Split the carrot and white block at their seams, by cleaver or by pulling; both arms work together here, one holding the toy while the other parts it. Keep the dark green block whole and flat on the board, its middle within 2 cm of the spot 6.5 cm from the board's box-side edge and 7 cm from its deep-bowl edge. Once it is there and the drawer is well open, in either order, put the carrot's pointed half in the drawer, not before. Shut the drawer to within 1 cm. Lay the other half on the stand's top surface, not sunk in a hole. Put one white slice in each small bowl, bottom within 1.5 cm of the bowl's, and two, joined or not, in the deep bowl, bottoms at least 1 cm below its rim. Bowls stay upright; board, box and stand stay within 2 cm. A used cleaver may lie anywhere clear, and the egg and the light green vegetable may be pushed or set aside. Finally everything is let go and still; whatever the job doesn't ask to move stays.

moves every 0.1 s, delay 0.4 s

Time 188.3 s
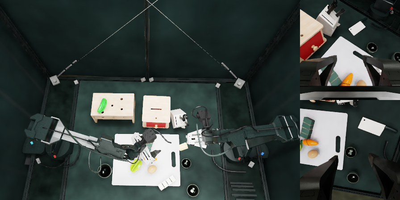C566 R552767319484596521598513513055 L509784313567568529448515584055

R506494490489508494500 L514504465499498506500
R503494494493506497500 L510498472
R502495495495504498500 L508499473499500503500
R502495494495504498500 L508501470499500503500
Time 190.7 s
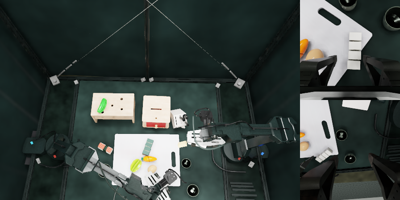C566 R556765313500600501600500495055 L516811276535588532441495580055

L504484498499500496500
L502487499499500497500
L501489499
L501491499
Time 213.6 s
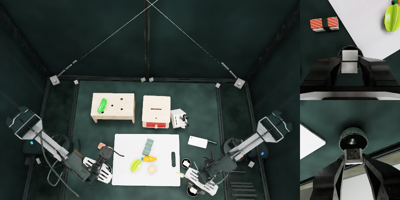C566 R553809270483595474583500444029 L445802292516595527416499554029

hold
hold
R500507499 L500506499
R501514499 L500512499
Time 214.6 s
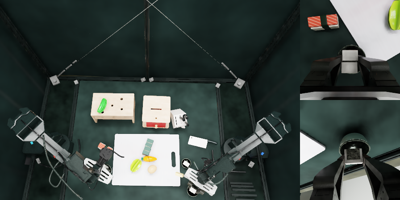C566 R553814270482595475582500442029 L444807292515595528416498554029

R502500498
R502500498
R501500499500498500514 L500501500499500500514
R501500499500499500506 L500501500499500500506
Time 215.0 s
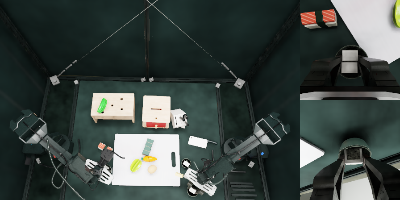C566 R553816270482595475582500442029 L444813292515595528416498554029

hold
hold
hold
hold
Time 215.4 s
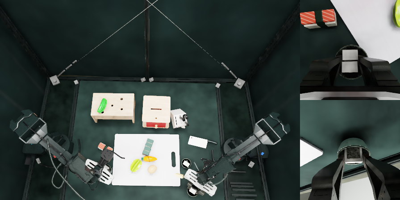C566 R553816269483595474583500444032 L444813292516595528416498554032

hold
R500490501 L500490500
R500480502 L500480501
R497475513499498501520 L506470503499499500519
R492473525499497502520 L514464504498499500519
R489475531498498502512 L516464505497498500511
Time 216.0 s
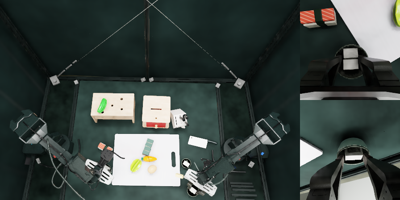C566 R553816269483595474583500444035 L444813291516595527416498554035

R489476534498499501500 L524477509496497500500
R491478535498498501500 L532488513495496501500
R490479536498498502500 L536496516494495501500
R490480537499498502500 L539499517494495501500
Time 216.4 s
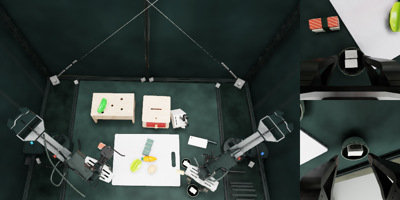C566 R554810275485595474585499447054 L445805293513595527416496554053

R490480537499497502500 L539501517494495501500
R491480536499497502500 L538501516494495501500
R491479537499498502500 L538501516494495501500
R491479538499497501500 L540500517494495501500
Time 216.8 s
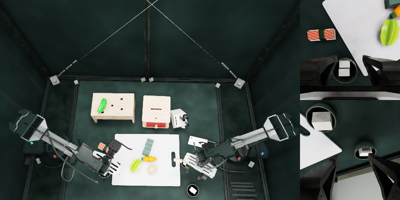C566 R552804288486595473587499450054 L455802299509597522413497550053

R491480538499497501500 L539500517494495500500
R491480538499498502500 L539499518494495500500
R491481539499498501500 L539499517494495501500
R491481538499497501500 L539499517494496501500
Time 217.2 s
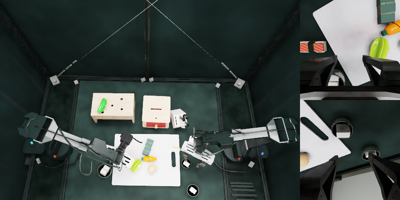C566 R550799301487595472589499455054 L466803305505599516411497545054

R492485530 L536499517495496500500
R493488521 L533498515496496500500
R494490515500499502500 L529497512496497499500
R494491512 L524496509497498499500
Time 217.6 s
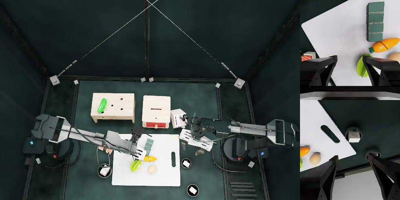C566 R548793314488595470591498459054 L479805312501600509408497540054

R495492511 L520495507497498499500
R495494508 L515493505
R495495505 L513494504
R496495504 L513493504499499498500
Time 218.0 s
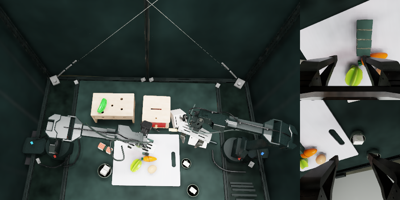C566 R547791320489594469592498461054 L488807317498600505407497536054

R496495503 L513493504
R496495503 L512493504498499498500
R497496503 L513493504
R498498502 L513493504
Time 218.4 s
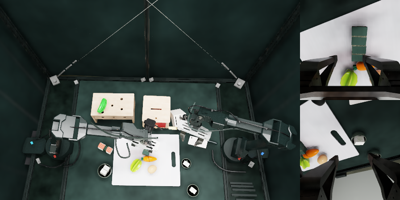C566 R547790322489594469592498461054 L492808319497600502406496534054

L510493503
L507492502
L506492500
L505492500
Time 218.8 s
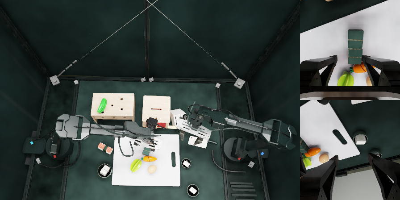C566 R546789323488594469592499461054 L495808320496600501406496533054

L505492500
L505492500
L505492500
L503494500
L502496500
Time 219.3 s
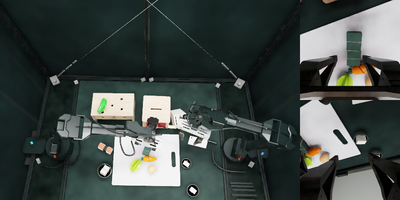C566 R546789323488594469592499461054 L495808321496600501406496533054

L500497500
L500497500
L500498500
L500498500
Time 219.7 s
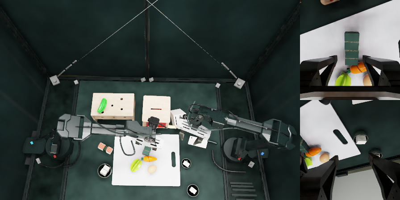C566 R546789323488594469592499461054 L497807321498600500406498533054

L500498500
L500498500
hold
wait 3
L501509500
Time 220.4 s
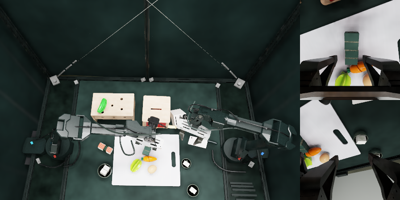C566 R546789323488594469592499461054 L497806321498600500406498533054

L500519500
L499530500
L497540500
L495540500500499503500
L495536500499499504500
L494526500500500504500
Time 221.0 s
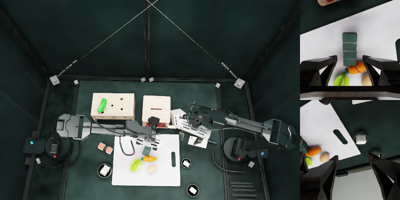C566 R546789323488594469592499461054 L498807321500600500406500533054

L494518499500500504500
L494514499500500503500
L494512499500500503500
L495512499500500503468
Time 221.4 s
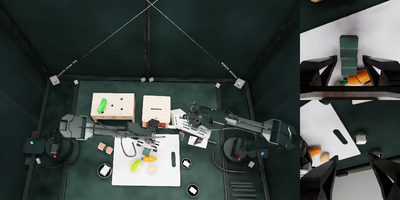C566 R546789323488594469592499461054 L498816321501600500406501533054

L494511499500500503468
L496509499500500503480
L496508499500500502488
L497507499500500502488
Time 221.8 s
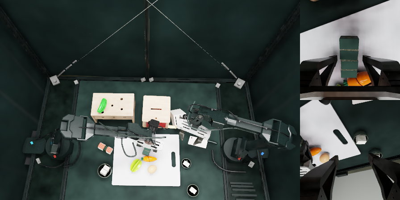C566 R546789323488594469592499461054 L498818321501600500405500533047

L497507499500500502488
L495498505
L493490510500502502490
L479490511500508502490
L467490510500514500490
L472490505500513498490
L471491502500513498490
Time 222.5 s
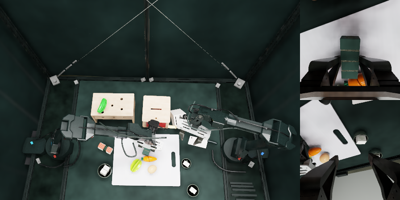C566 R546789323488594469592499461054 L497819321499600500406499533034

L466492502500515498490
L471492502500513498490
L470493502500513498490
L466495502500516498490
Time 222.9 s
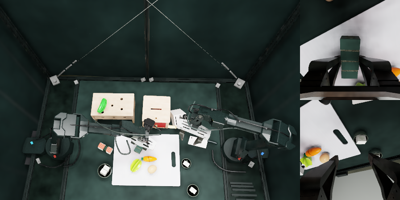C566 R546789323488594469592499461054 L486818324496600500412496547034

L476494502500511498490
L487500502500506498490
L492505502500504498490
L496508501500503498490
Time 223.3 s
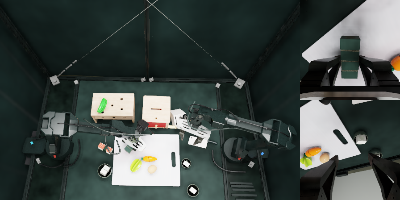C566 R546789323488594469592499461054 L474817324496600500422497562034

L499507501
L500506501
L500506501
L499506501
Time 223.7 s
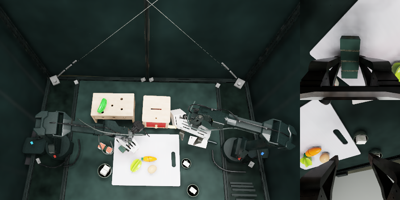C566 R546789323488594469592499461054 L469818324496600500427497569034

L500506501
L499506501500500501514
L499506501500500501512
L499504501500500501508
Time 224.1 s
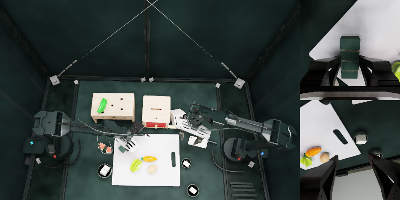C566 R546789323488594469592499461054 L469819324499600500428499569034

hold
hold
hold
L501488500
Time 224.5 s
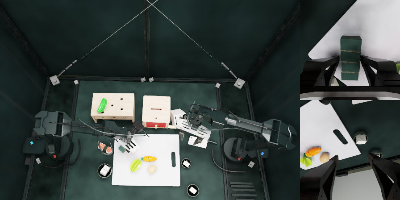C566 R546789323488594469592499461054 L469820324498600500428499569045

L501476500
L511468495501507495496
L522464490503513491500
L529472485504518488500
L530480480504520488500
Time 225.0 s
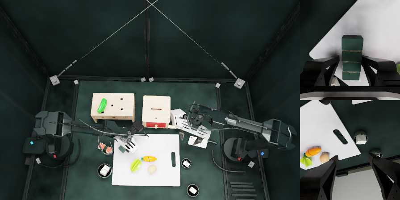C566 R546789323488594469592499461054 L468820324496600500428497569045

L531485479504520487500
L532488480504520487500
L532489480503520487500
L532490480503520488500
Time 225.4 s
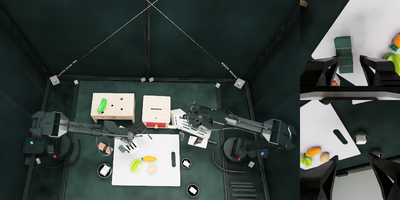C566 R546789323488594469592499461054 L473812322503600503440499580041

L531490480504520488500
L530490481504519488500
L522492485502513491500
L520491487501511492500
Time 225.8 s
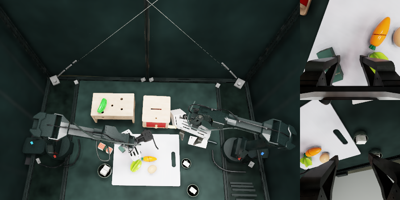C566 R546789323488594469592499461054 L482810316517598505461502592041

L519491488501510493500
L518491487501510493500
L516491488501508493500
L514492489501507494500
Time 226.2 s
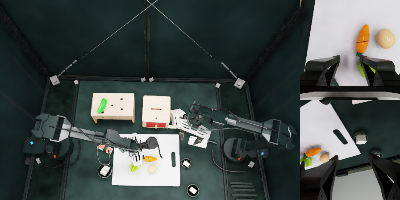C566 R546789323488594469592499461054 L489809312528596504481501598041

L513492490501506495500
L513491490500506495500
L513491490500506494500
L512491491500505495500
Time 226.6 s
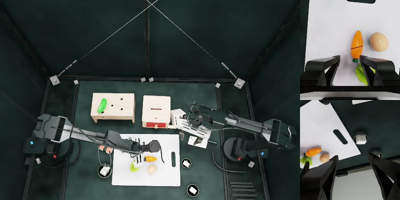C566 R546789323488594469592499461054 L493809310533594503491500600041

L510491492500503496500
L507492494499502497500
L506493494499501497500
L506493495499501497500
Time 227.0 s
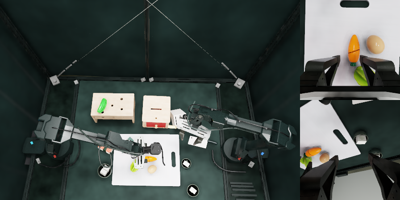C566 R546789323488594469592499461054 L496808308536593502498499600041

L505493495
L504494495
L503495497
L502496498
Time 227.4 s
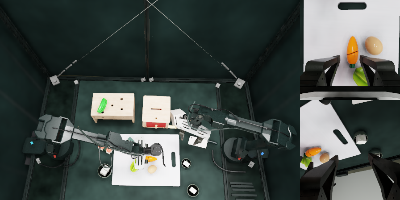C566 R546789323488594469592499461054 L496808307537593501500499600041

L501497499
L500498500
L500498500
L500498500
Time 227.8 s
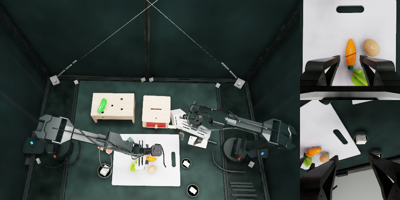C566 R546789323488594469592499461054 L497807306538592501500499600041

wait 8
L500509501
L500518500
L499530501
L496541501
L492541501501500503500
L489536501501500503500
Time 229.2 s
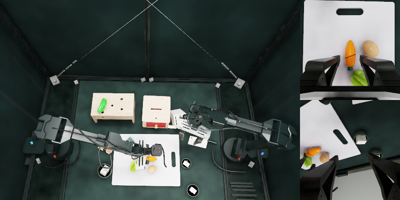C566 R546789323488594469592499461054 L499806306541591500500500600041

L486526501500499503500
L483520501500499504500
L486514502500500504500
L490509502
